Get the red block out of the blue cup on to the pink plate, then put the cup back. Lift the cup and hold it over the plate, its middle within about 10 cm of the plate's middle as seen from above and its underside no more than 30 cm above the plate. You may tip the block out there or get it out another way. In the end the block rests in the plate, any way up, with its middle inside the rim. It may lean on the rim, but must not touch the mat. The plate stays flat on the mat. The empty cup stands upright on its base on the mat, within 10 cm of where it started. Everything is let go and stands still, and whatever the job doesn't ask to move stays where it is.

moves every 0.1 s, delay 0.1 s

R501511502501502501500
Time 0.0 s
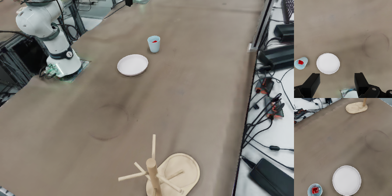C548 R484573429486599508443499418063e388518470

R502523504502504502500
R506543513505509504500
R510559520507512505500
R513566531508515506500
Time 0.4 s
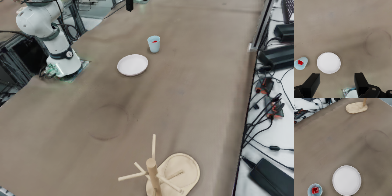C548 R485582431483598513438499421063e389519470

R514567538508516507500
R514562547508516507500
R514556552508516506500
R513550556507516506500
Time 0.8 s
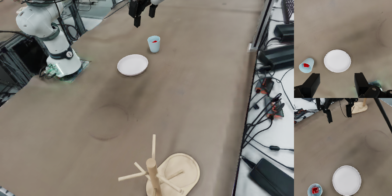C548 R489603443478594524427501431063e394521469

R513545559507517506500
R513542562507517506500
R513540563508517506500
R512538564508517507493
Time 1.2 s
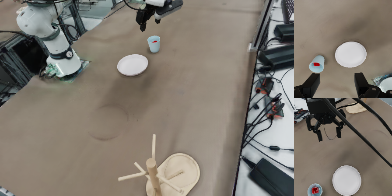C548 R493616462476590535418500443063e399523470

R512537564508517507493
R512537565508517507487
R512537566508517507493
R512538565508518508487
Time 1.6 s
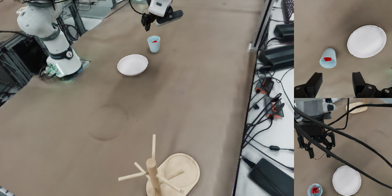C548 R496628482476585547410498457049e403525472

R511538564508518509493
R510542561509519509486
R510545559509520509493
R508547549509520509486
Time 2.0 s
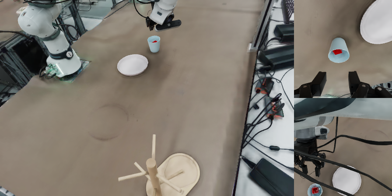C548 R499641501478578559404494472035e409529473

R506546539509519509493
R504537526507515507493
R503529516505512506500
R504515509503508504500
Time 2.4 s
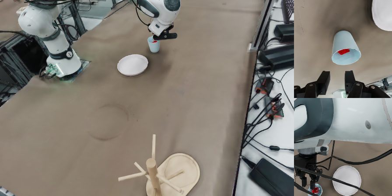C548 R499653511481572567402488485028e414533473

R504504505501506502500
R504498503501504501500
R504496503500503500500
R503496503
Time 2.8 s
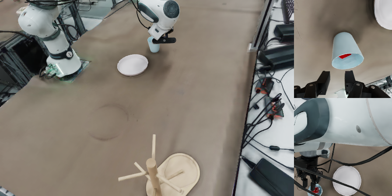C548 R500657512482570569402486488028e417534473

R503496503
R503496502
R503496502
R502496502
R502496502
R502496502
R502496502
R502496502
R502496502
R501496501
R500496501
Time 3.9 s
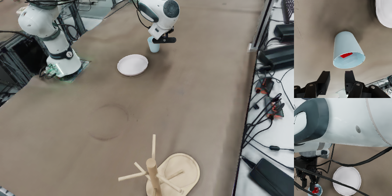C548 R500656512483570569401486490028e416534473

R500497500
R499497500
R499497500
R499498499
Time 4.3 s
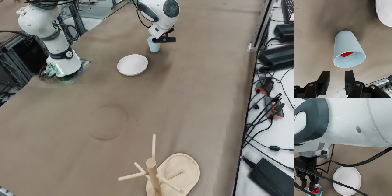C548 R501656512483570569401486490028e417534473

R499498499
R499498499
R499499499
R499499499
R498499500
R498499500
R498499500
R498499500
R500508500
R502517500
R503523503
R503528505
R503527506
R503524506
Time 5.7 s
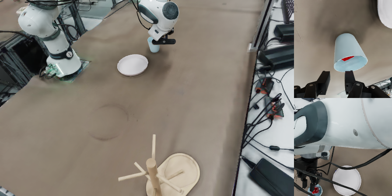C548 R501660513484571569401486492028e418535473

R504517504
R504511502
R505508501
R505506501
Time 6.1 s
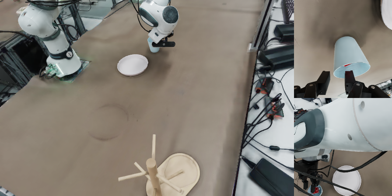C548 R500664514484571569401485492028e419537473

R505506501
R505506501
R505506501
R505506501
R505506501
R504506501
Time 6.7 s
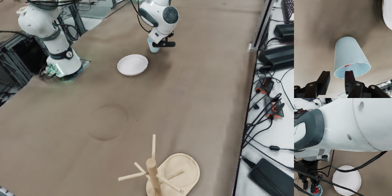C548 R501664514484571569401486491028e420537473

R503504501
R502502500
hold
hold
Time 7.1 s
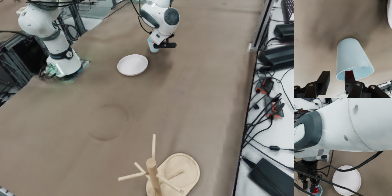C548 R501665514484570569401486491028e421539473

hold
hold
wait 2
R499500500500500501472
R499499500500500501472
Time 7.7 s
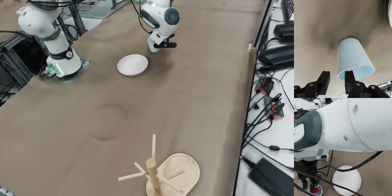C548 R502665514484570569401487490026e421539473

R499499500500500501474
R499499500500500501481
R499499500500500501487
R499499499500500501494
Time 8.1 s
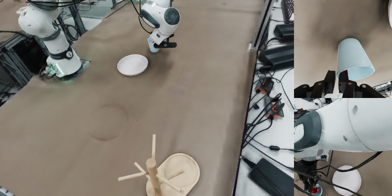C548 R502665514484570569401487490004e421539473

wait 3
R498499501
R498499501
hold
hold
R498491500
R498482499
R491474485
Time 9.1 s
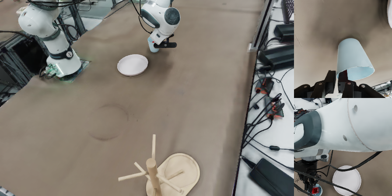C548 R502664514483570569401486490004e420538473

R483468471
R472465455497497495496
R462465444495494490496
R457466448494488483496
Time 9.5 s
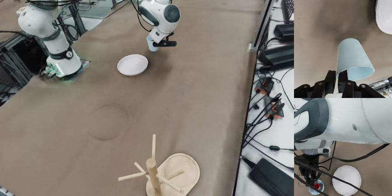C548 R499657504484571568401488489004e415534472

R455468457492483478496
R457471470492479475496
R461476479492478474496
R466481486492478472496
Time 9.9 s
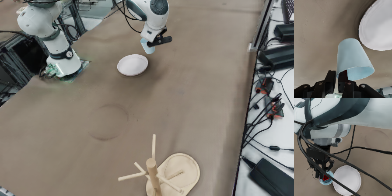C548 R490648493489577563404508472004e403525472

R468485489493477471496
R469488492494477471496
R471489494496478471496
R473491497498479471496
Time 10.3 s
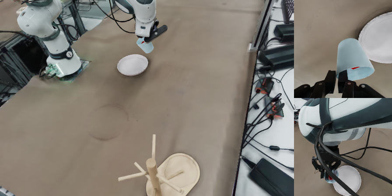C548 R484644491495581558418531451004e391519475

R475493499500479470496
R475497500501479470496
R475499499502479470496
R475504498504479471496
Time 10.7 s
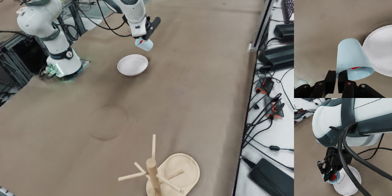C548 R478642493504578562442553438004e384516476

R476508496505479471496
R476514494507480472496
R476518495508479473496
R478521495509481476496
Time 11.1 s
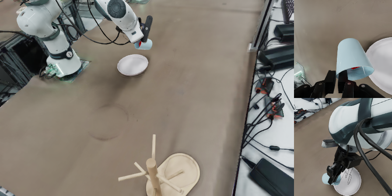C548 R472645492511571570473569433004e382516475

R481525495509482479496
R486525495508486484496
R490523495507489487496
R495516496504493491496
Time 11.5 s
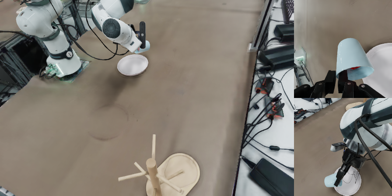C548 R467651491510563577495578438004e387518472

R500508497502496494496
R502503498501498496496
R502499499500498496496
R501499499500499497496
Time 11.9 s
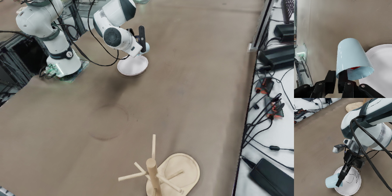C548 R467653491510561579499579439004e390519470

R500500499500499497496
hold
hold
hold
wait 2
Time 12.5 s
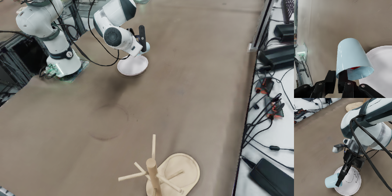C548 R467653491510561579501579439004e390519470

hold
hold
R498501500
R498501501
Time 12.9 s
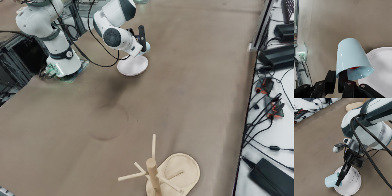C548 R467653491511560579502579439004e390519470

hold
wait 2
R497502499504500495496
R496503497508500489496
R494507496512500485496
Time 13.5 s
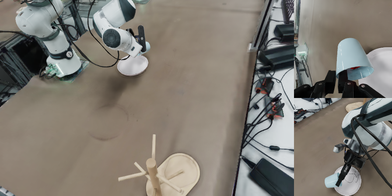C548 R467653491513558581506581441004e391520468

R494511494514501483496
R494513493515501482496
R494513493515500482496
R494510493514500483496
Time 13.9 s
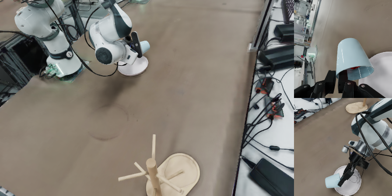C548 R464655490523542588521586454004e396523462

R496507492512499484496
R499504492509499489496
R499502492508499490496
R499501493508499489496
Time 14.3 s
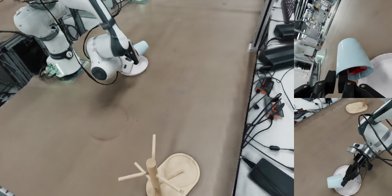C548 R462657488528528592533587463004e402529455

R498502493508499489496
R497503492509500489496
R498504493506500493496
R499504495504499496496
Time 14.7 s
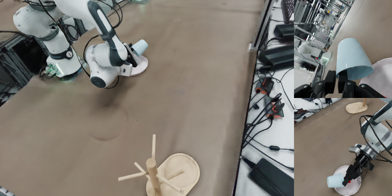C548 R461657487531517593543585470004e405533450

R500503497
R501501498
hold
hold
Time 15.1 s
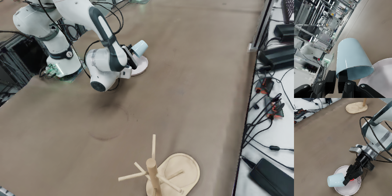C548 R461657487531515594544585471004e406535448

hold
hold
R498501499
R498502500
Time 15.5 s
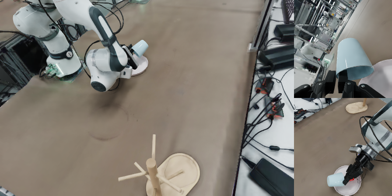C548 R462657486531515594545585471004e406535448

R497502500
R500494503496502506496
R503486506493505510496
R508476509489510517496
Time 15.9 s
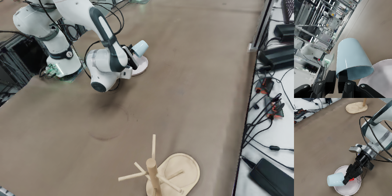C548 R462657486532516593542586471004e404533450

R511467512484514522496
R511463514482516526496
R510461514482517527496
R509465513483518528496
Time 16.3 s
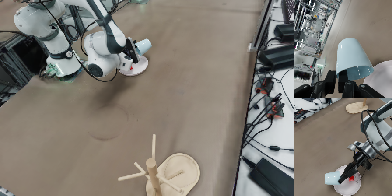C548 R469650489536535586518588456004e393523462

R508472510484520528496
R508479507485520529496
R509485504487521529496
R510491501488520530496
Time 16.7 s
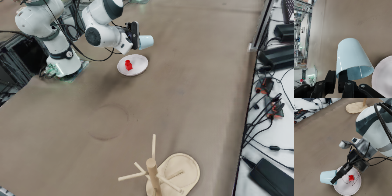C548 R474642492537556574485582445004e378515475

R510495498489520530496
R512499496491519530496
R516500494492520530496
R518503493493520530496
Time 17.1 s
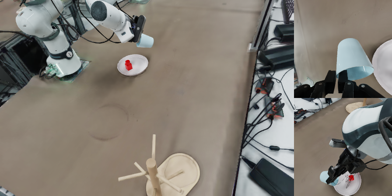C548 R477641494529570565456570444004e373514480

R521506493494520530496
R523511495496519530496
R524515496498519530496
R525517499500519531496
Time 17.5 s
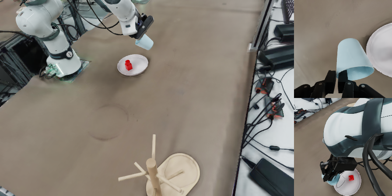C548 R481641493516581557425547453004e378515479

R524518502502518531496
R524518506504518531496
R525519509505518531496
R525521513506518531496
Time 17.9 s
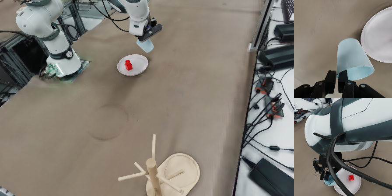C548 R487646494501581559408523470004e391519475

R526522517507517531496
R529526527508515530496
R532529536509514529496
R532529541506510521496
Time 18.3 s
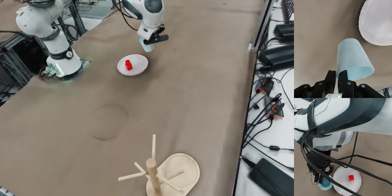C548 R492652502488574567401497486004e406527471

R532528544503506513496
R527526536502504507496
R521523527501503503496
R517519514500503501496
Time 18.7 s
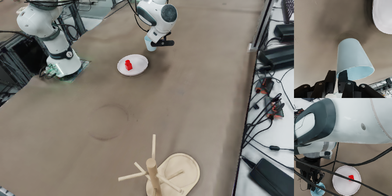C548 R498661512482570569402487488004e417535470

R514516505499504501496
R512509502499504500496
R510504501499504500496
R509501501498503500496
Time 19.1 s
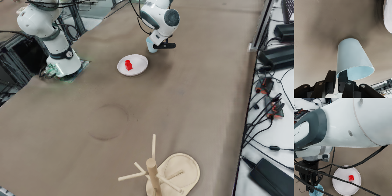C548 R499665514481569570402486488004e420539470

R508501501498503500496
R508501501498503500496
R507501501498503500496
R507501501498503500496
R507501501498503500496
R507501501498503500496
R507501501498503500496
R506501502499503500496
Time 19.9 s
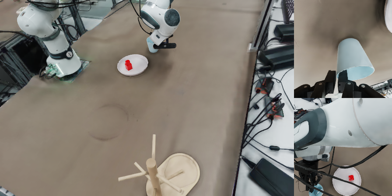C548 R500665514482570570402486489004e421539470

R504501503
R502500502
R502500502
R501500501
